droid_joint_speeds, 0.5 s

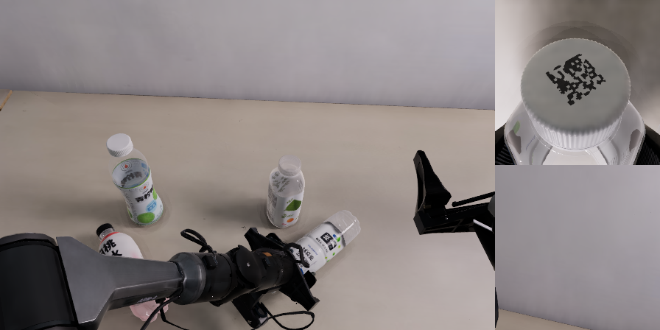R joints 3 44 -26 -22 -17 12, 284 -260 353, 98 18 8, 17 -97 15, 98. L joints -59 119 -63 -80 -4 -108, 281 -96 33, 44 -48 -76, 74 67 1, 62. Camera -2 -27 677, 62 4 -79, 7 -100 0

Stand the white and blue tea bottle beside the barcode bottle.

[0.00, 0.00, 0.00, 0.00, 0.00, 0.00, 0.00, 0.01, 0.00, 0.00, -0.11, 0.00, 0.12, 0.78]
